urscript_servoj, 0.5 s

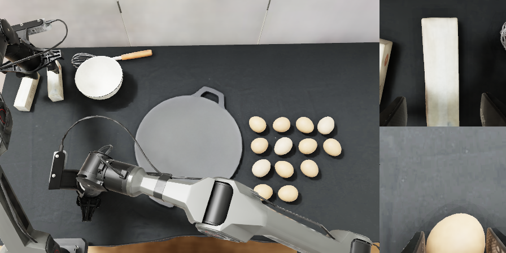R joints 71 154 -136 5 58 -20, 169 265 28, 0 35 -94, 100 -2 -1, 43. L joints 14 134 -110 -7 60 5, 499 409 77, 19 -5 -98, 19 -98 9, 55. Camera -2 -8 866, 38 2 -92, -1 -100 -2
servoj([1.2461, 2.6891, -2.3762, 0.0950, 1.0072, -0.3472]) # right
rq_move(146) # right
servoj([0.2403, 2.3380, -1.9154, -0.1166, 1.0473, 0.0914]) # left
rq_move(114) # left

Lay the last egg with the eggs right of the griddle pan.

servoj([1.2111, 2.5037, -2.2100, 0.0737, 1.0586, -0.2919]) # right
rq_move(160) # right
rq_move(113) # left
